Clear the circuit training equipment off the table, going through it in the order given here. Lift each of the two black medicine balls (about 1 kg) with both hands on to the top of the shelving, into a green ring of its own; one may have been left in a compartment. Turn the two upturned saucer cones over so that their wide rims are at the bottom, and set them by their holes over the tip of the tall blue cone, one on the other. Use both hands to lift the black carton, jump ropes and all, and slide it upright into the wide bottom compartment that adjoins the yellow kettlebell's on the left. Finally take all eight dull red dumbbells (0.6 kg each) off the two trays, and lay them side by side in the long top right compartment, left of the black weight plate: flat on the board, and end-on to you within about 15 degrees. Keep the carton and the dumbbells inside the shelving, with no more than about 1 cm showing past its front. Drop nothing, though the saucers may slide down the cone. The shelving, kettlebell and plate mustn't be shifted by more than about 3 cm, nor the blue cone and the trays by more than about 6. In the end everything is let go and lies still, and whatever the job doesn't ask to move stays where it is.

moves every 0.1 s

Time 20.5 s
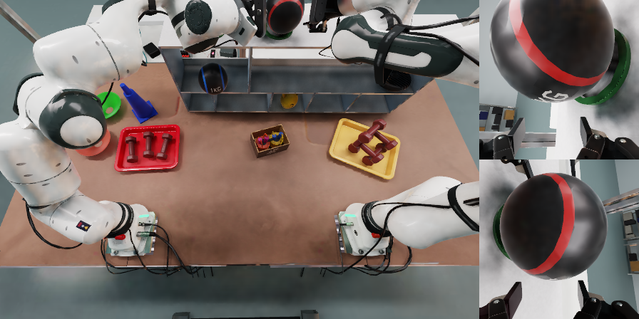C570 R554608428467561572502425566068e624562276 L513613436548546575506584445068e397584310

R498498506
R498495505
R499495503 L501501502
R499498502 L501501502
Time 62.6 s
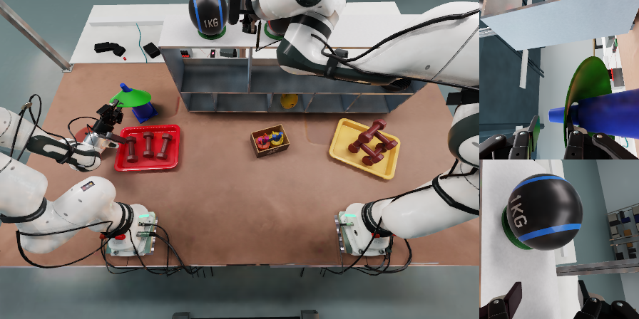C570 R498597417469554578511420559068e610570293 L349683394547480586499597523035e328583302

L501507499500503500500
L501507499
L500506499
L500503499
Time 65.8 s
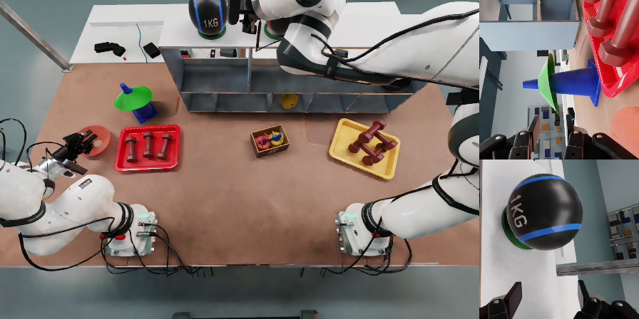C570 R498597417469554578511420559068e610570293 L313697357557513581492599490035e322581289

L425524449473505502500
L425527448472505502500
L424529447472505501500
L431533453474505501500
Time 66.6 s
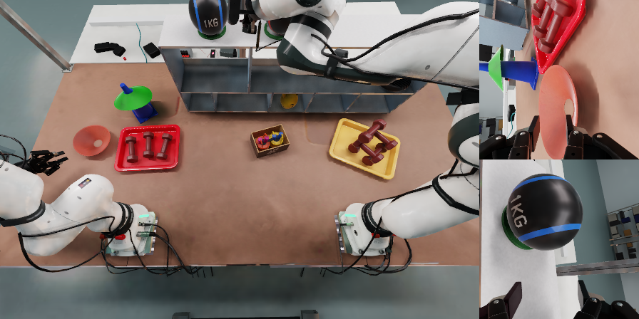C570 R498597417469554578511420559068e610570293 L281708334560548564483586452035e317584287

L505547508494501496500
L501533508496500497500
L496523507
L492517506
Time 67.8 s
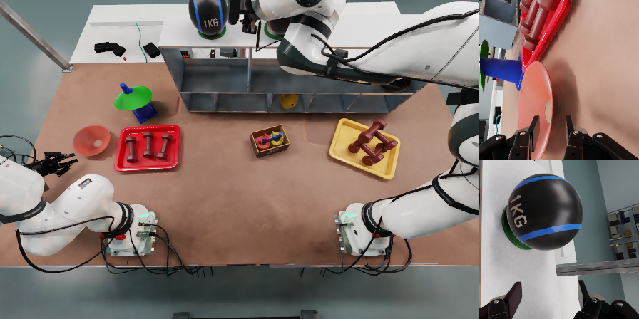C570 R498597417469554578511420559068e610570293 L282719336562549561485584448035e312591292

L501495499
L502495500
L503495500
L503496501
L503496500
L502496500
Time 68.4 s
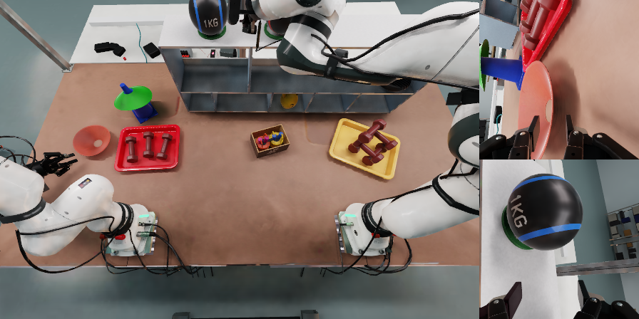C570 R498597417469554578511420559068e610570293 L282719336562549561485584448035e312591291

L502496499
L502497499
L502498499
L503499498
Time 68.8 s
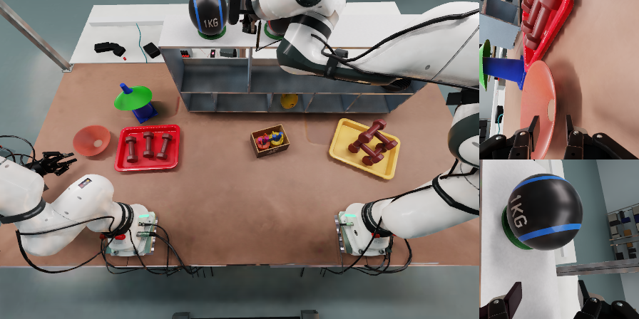C570 R498597417469554578511420559068e610570293 L282718337562549561485584448035e312590291

L503500498
L503500498
L502501498
hold
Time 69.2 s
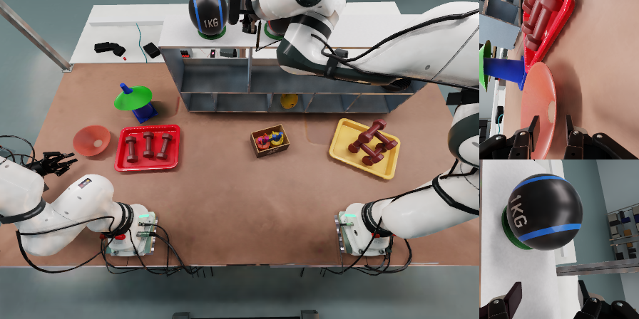C570 R498597417469554578511420559068e610570293 L282718337562548562485584448035e312590291

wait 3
L503502501500499501500
L506504503500498501500
L514508508500495501500
L521512514500492501500
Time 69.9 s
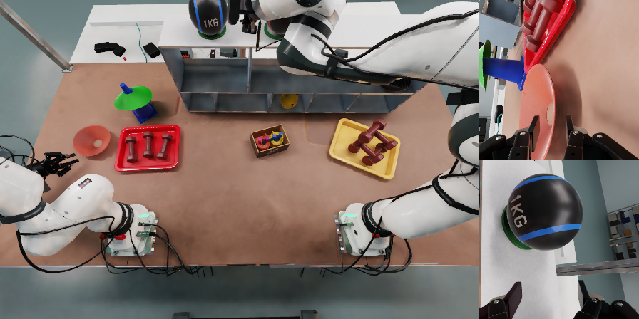C570 R498597417469554578511420559068e610570293 L284719337561548563487584447035e313589291

L523514519501493502500
L523515521501495502500
L519514521501497503500
L514513520501499503500
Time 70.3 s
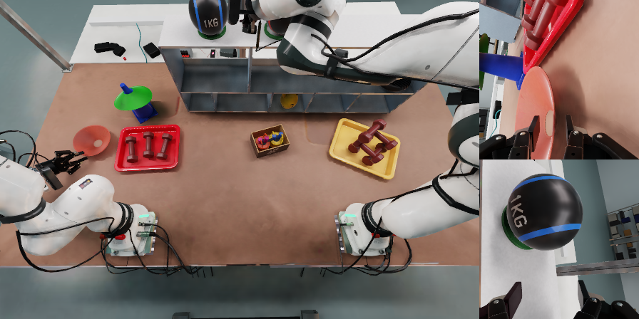C570 R498597417469554578511420559068e610570293 L291723341558548565491584446035e315588292

L509511516501499503500
L506509513501499503500
L502507509502499503500
L500506507502500503500
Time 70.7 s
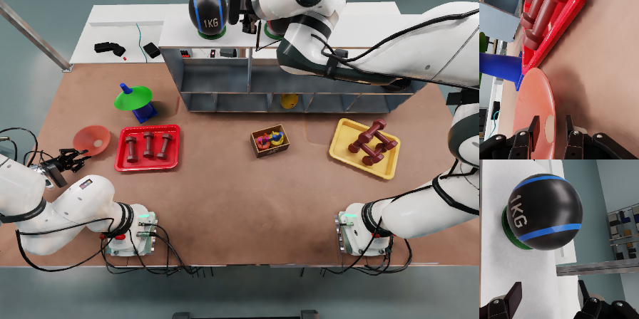C570 R498597417469554578511420559068e610570293 L294724344558548565491584446035e316588294

L499505505502500503466
L499505505502500503466
L499505505502500503466
L499505505501500503480
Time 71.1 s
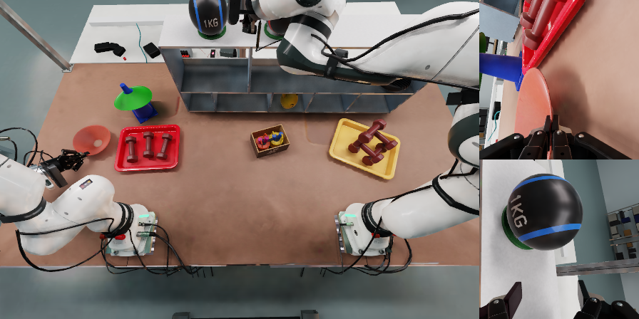C570 R498597417469554578511420559068e610570293 L293724344558548566490584447004e316588294

L499505505501499502495
L500505504
L500504502
L500504500
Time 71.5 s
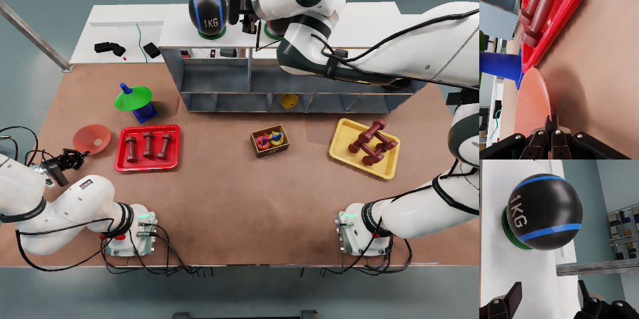C570 R498597417469554578511420559068e610570293 L293724345557548567489585448003e316588294

L499503499
L499503499
L499503499
L499503499
L499497499
L499492498
L498477498
L498463497
L498457496
L501455496
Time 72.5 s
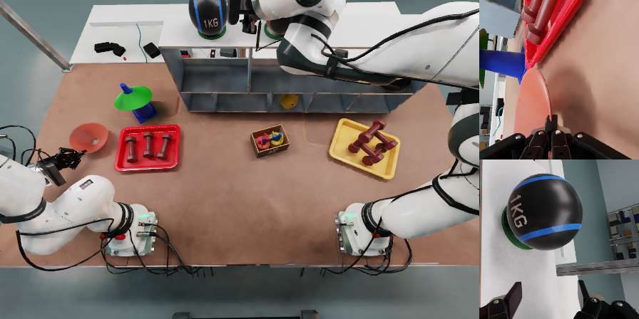C570 R498597417469554578511420559068e610570293 L291720346555549568488585448003e318586293

L505463495
L507472495499502498498
L508480494498502497498
L508485494498502497498
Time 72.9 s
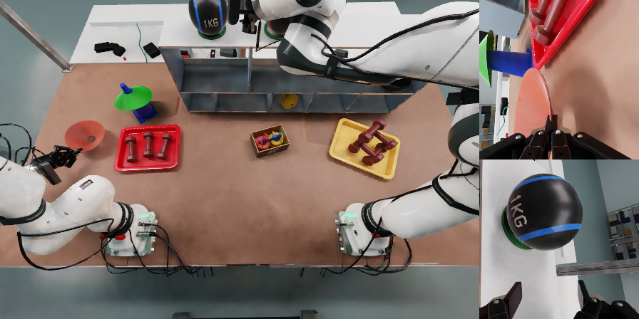C570 R498597417469554578511420559068e610570293 L291715346554549568487585449003e320583291

L507486495498502497498
L506486495498502497498
L504486496
L503489498
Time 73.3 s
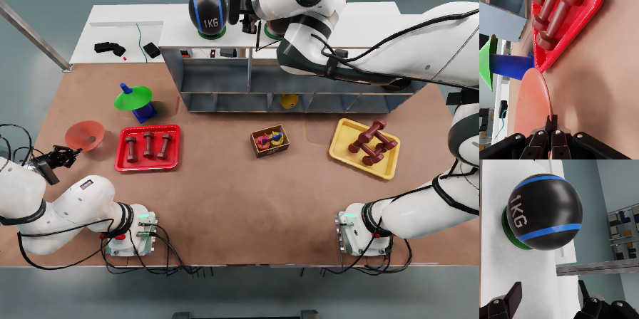C570 R498597417469554578511420559068e610570293 L292713345557549566488584447003e321581290

L502493499
L502498499
hold
L500503500
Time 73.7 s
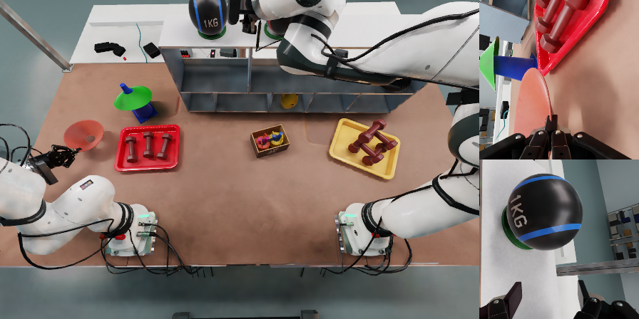C570 R498597417469554578511420559068e610570293 L293711344557549566489584447003e322580289

L499503500
L498502501
L498502501
L498502501
L498502501
L498502501
L498502501
L498502501
L498502501
L498502501
L498502500
L498502500
L499503500
L499503500
L499502500
hold
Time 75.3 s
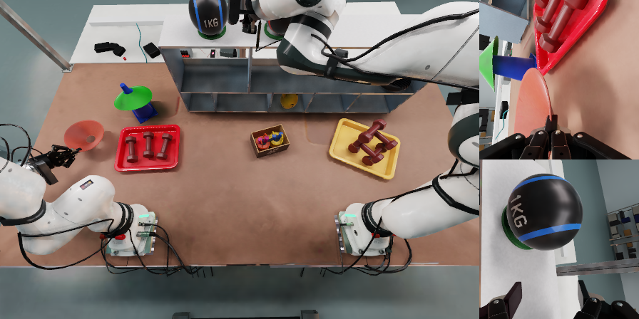C570 R498597417469554578511420559068e610570293 L293712344557549566489584447003e322580290

hold
hold
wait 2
L503491498504503502498
L505483496507505505498
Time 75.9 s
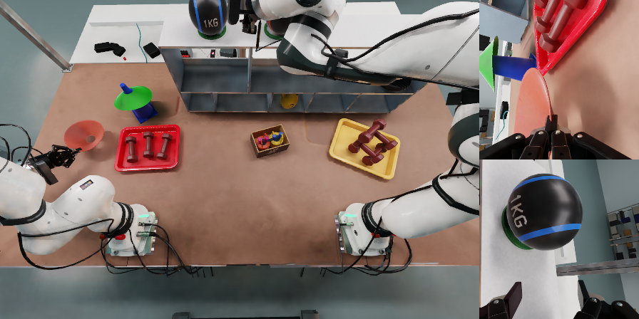C570 R498597417469554578511420559068e610570293 L293712344557549566488585448003e322580290

L510462489516513511498
L514443483523520517498
L516425482530524521498
L516416483535526524498
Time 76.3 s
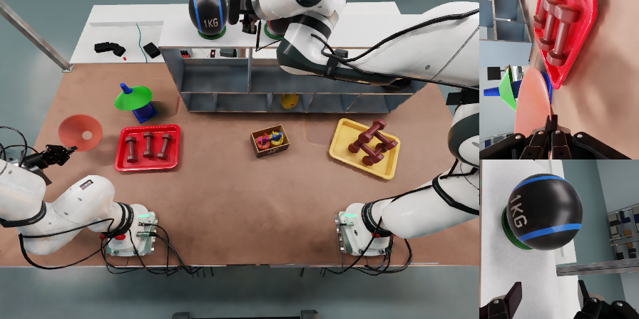C570 R498597417469554578511420559068e610570293 L296699341564543564467590473003e325577286

L518418490539526525498
L520426496542526525498
L522436506544525525498
L522445513545525525498
